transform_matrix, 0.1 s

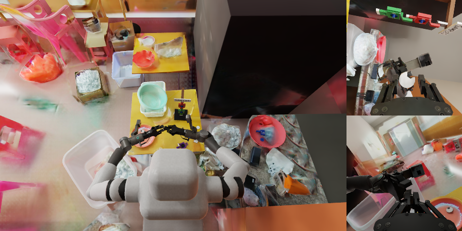R 413 47 266, 21 97 13, 87 -12 -48, 6. L 412 66 265, 40 -92 0, 16 7 98, 37. Camera -83 4 1414, 46 -1 -89, -2 -100 0
right matrix: 0.450 0.869 0.208 0.413 -0.212 -0.122 0.970 0.047 0.868 -0.480 0.129 0.266; gripper: 0.006
left matrix: 0.902 0.158 0.403 0.412 0.397 0.069 -0.915 0.066 -0.173 0.985 0.000 0.265; gripper: 0.037

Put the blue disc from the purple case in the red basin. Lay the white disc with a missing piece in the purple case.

right matrix: 0.449 0.869 0.207 0.412 -0.213 -0.121 0.970 0.040 0.868 -0.479 0.131 0.267; gripper: 0.002
left matrix: 0.899 0.160 0.408 0.414 0.403 0.066 -0.913 0.074 -0.173 0.985 -0.005 0.263; gripper: 0.042
